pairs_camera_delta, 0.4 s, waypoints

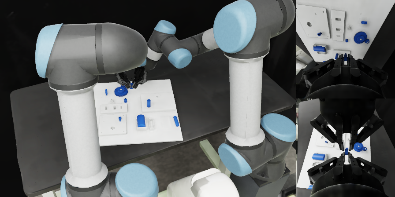R -55 -65 1333, -43 71 56, -17 -67 72, 11. L -90 -67 1322, 43 61 67, -18 -67 72, 19. Camera 974, 0 -73 -68

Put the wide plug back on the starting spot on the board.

R: position x=+0 y=+0 z=+0 rotation rx=+0.0 ry=+0.0 rz=+0.1 grip=-11 | L: position x=-6 y=-5 z=-5 rotation rx=-0.3 ry=-0.1 rz=-0.1 grip=+17
